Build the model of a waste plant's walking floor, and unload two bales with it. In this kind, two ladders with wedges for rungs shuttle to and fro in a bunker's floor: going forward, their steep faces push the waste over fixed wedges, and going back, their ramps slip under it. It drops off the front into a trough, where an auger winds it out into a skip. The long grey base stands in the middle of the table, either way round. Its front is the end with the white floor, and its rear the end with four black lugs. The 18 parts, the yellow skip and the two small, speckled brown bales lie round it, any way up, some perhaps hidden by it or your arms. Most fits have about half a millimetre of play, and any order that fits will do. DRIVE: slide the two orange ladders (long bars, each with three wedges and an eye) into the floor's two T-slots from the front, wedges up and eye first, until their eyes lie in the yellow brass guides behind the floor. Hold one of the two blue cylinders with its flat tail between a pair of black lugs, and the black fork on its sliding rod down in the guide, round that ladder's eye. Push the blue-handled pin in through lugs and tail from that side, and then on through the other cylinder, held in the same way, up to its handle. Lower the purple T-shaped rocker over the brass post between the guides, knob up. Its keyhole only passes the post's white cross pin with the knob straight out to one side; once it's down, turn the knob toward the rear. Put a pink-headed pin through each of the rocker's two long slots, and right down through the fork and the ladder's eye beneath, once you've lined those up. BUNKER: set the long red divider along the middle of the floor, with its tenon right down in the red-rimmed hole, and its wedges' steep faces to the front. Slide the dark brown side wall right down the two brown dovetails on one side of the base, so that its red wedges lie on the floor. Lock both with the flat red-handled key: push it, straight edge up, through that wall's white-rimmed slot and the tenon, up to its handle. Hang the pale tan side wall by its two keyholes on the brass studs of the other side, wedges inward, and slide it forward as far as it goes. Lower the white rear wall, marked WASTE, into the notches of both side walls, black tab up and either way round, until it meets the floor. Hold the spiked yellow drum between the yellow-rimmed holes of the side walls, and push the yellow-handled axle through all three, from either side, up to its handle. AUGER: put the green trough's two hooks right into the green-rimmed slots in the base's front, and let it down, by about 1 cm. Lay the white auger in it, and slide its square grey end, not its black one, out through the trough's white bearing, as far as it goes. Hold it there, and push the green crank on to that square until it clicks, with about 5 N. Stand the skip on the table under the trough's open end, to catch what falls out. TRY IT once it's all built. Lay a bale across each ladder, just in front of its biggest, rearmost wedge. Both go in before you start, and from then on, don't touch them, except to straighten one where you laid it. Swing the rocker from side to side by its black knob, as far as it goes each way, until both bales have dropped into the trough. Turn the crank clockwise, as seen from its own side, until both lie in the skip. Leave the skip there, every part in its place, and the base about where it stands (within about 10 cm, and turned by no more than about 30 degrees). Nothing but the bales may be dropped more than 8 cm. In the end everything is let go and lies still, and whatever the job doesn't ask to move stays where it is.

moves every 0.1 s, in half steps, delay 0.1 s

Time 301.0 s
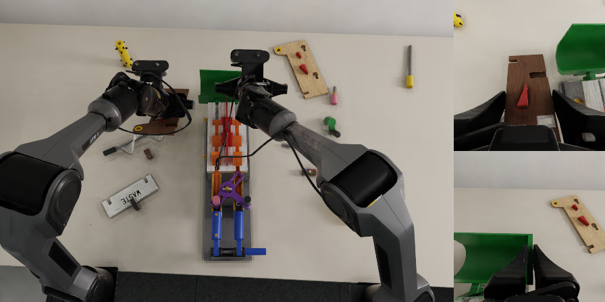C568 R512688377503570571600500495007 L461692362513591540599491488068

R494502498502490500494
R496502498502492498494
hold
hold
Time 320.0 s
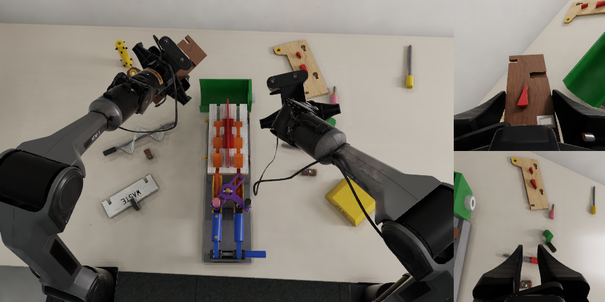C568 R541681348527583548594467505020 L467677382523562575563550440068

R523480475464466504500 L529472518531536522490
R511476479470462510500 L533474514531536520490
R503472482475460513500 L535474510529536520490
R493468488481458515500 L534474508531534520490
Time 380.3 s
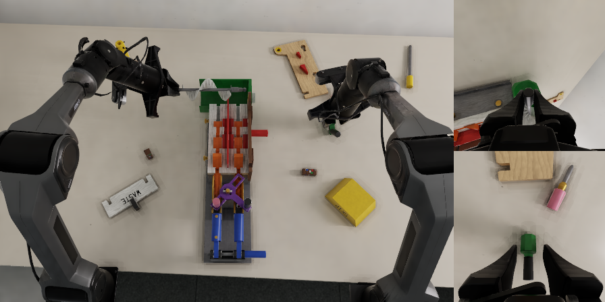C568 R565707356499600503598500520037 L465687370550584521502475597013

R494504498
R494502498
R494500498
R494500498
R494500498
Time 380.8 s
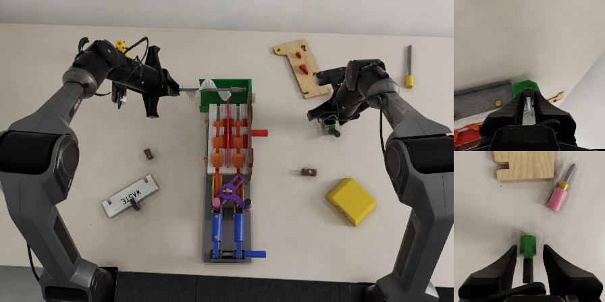C568 R565708356499600503598500521037 L465687370550584521502475597013

R496500498
hold
hold
R498498500500500500472
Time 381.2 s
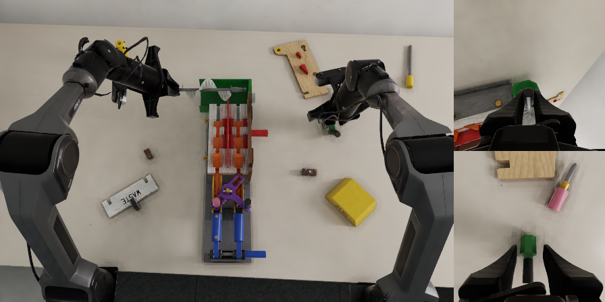C568 R565708356499600503598500521037 L465687370550584521502475597013

R500498500500500500472
R500498500500500500484
R500498500500500500487
R500500500500500500487
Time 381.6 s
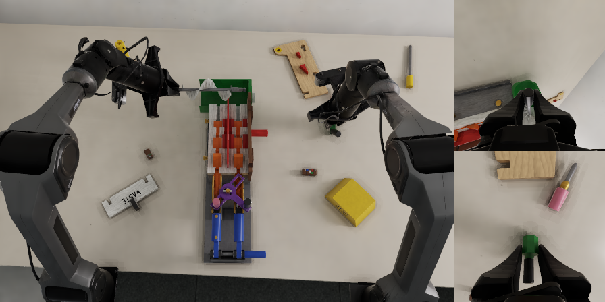C568 R565708356499600503598500521022 L465687370550584521502475597013

R500500500500500500487
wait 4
R500484500
R500468498
R496454500
R492442504
R485452525518496495490
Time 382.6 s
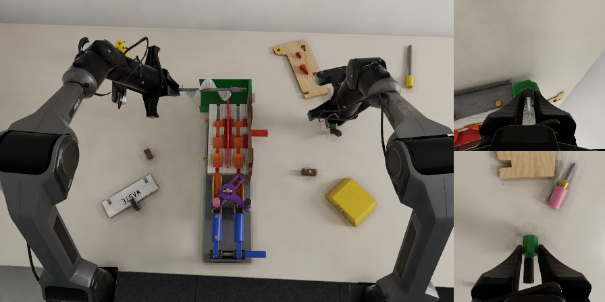C568 R565705356499600502598501522022 L465687370550584521502475597013

R480466541532494490490
R491478555539488484490
R507482562543484480490
R519480561543480478490
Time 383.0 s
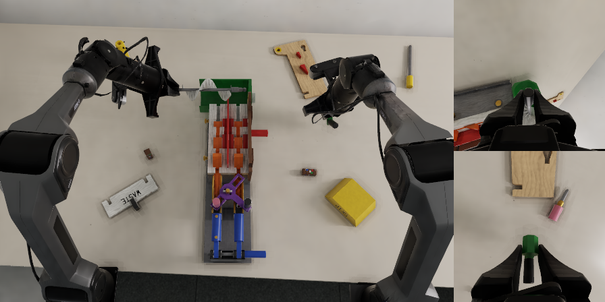C568 R562702361503599515596493527022 L465687370550584521502475597013

R523476561543476478490
R519472561541472480490
R517468559541470480490
R511466555539468480490
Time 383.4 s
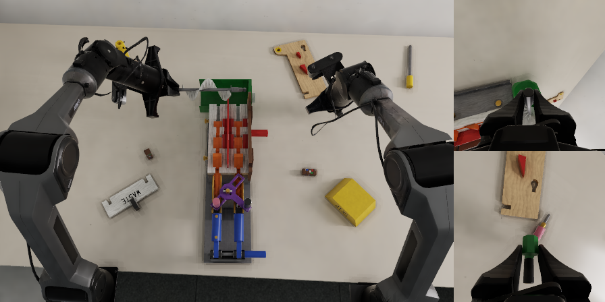C568 R566701369511593536590475536022 L465687370550584521502475597013

R507464554537466480490
R501462550535464482490
R497462548533462482490
R490462543533460482490
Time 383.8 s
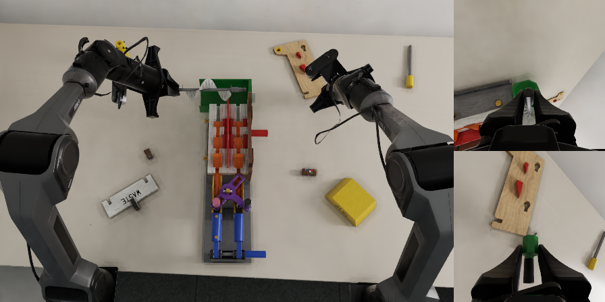C568 R566698377511583554579460546022 L465687370550584521502475597013

R490464541531458484490
R486466535529458484490
R486466531529458484490
R479470525527458487490
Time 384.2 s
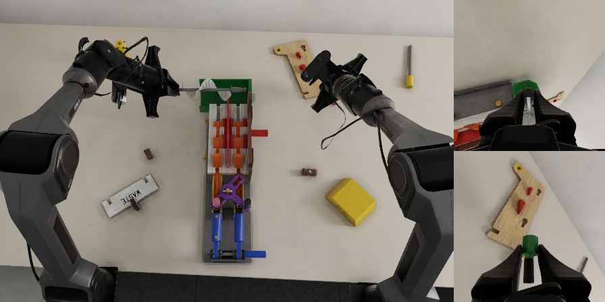C568 R564695382503574567563446556022 L465687370550584521502475597013

R475472521527456489490
R469474514526456491490
R466478510524454491490
R464484502522454491490
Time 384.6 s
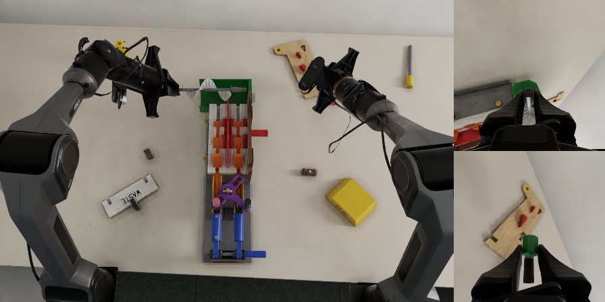C568 R559693385490566575544436562022 L465687370550584521502475597013

R462488498522454493490
R459494490520454495490
R457500486518454495490
R457506480516454497490
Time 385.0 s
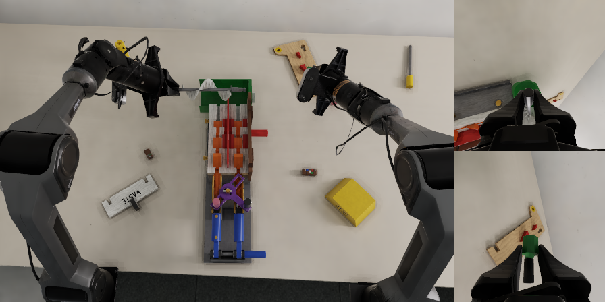C568 R552692385473558577525427564022 L465687370550584521502475597013

R455510474516452499490
R454514468516452503490
R454514464516452505490
R456514460516454507490
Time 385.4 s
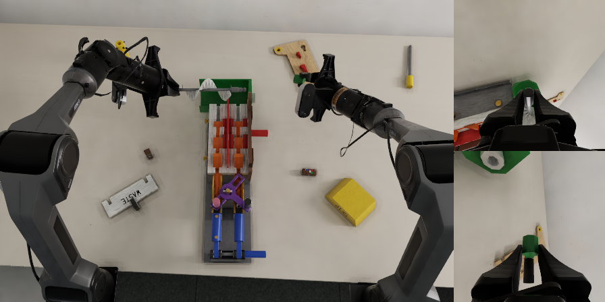C568 R544693381453552571508422562022 L465687370550584521502475597013

R456514458517454511490
R456514460519458515490
R460512464519464519490
R471508474517474517490
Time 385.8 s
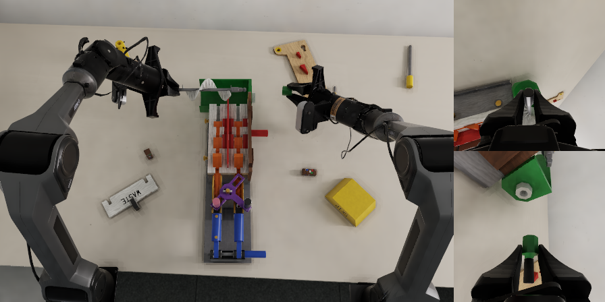C568 R536696374433542562498416555022 L465687370550584521502475597013

R475502483511484513490
R480498493507492510490
R482498499502498508490
R480498501502500506490
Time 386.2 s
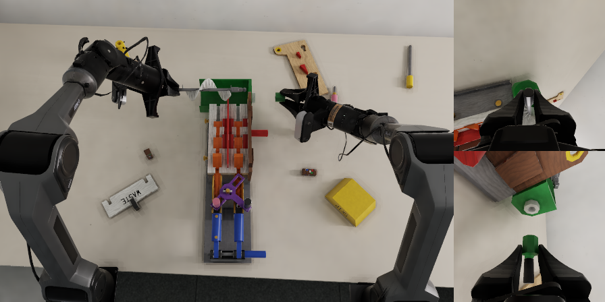C568 R532697372426535557498413550022 L465687370550584521502475597013

R478498501502498506490
R478496499502498506490
R480496499502498506490
R484494503502500506490
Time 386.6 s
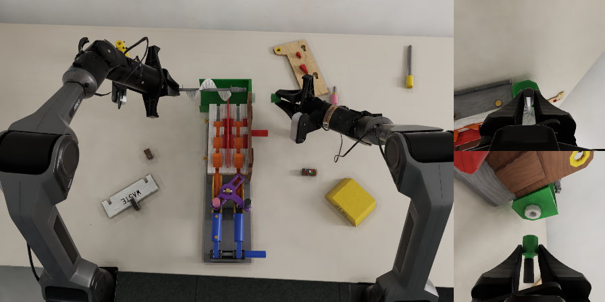C568 R529698372425534557498413549022 L465687370550584521502475597013

R490496503
R494496502
R496494502
R498494502
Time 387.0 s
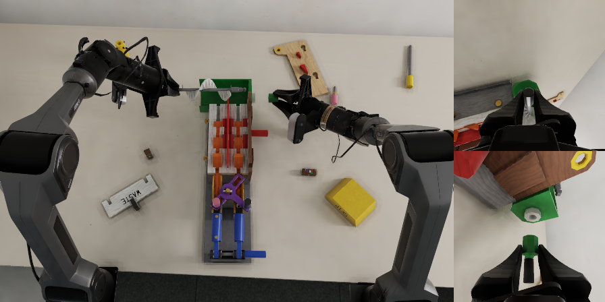C568 R528698372425533557499413549022 L465687370550584521502475597013

R498494500
R498496502
hold
hold
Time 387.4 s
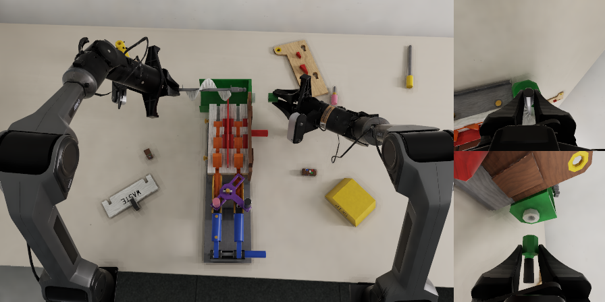C568 R528698372424532557500412548022 L465687370550584521502475597013

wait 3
L500510504496502500490
L498518506490502503490
L498526508492502502490
L500534502492500502490
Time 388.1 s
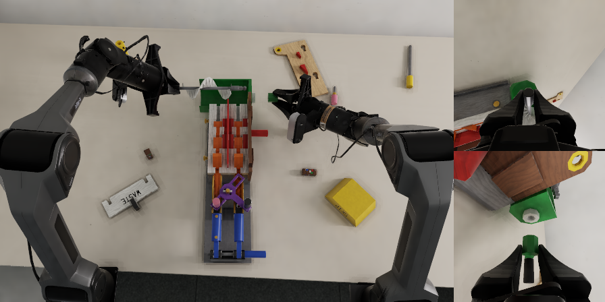C568 R528698372424532557500413548022 L465688371550584521502475597013

L500538500
L500536500
L498530500
L498528500
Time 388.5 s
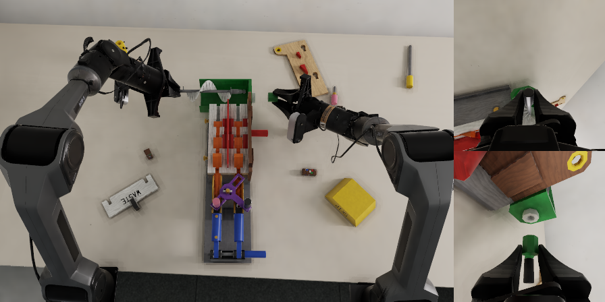C568 R528697372424531557500412548022 L465692371550585519502477597013

L500528498
L500526498
L500528498
L502528498
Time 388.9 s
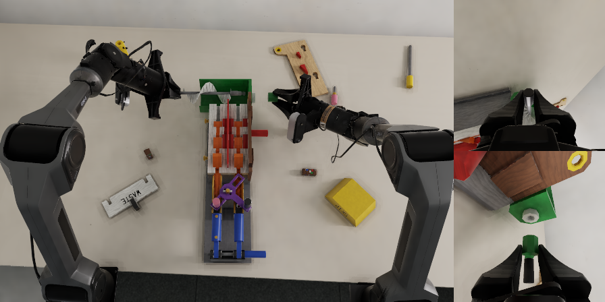C568 R528697372424531557500412548022 L465694371550585519502477597013

L502528498
L502526500
L502522500
L502518500
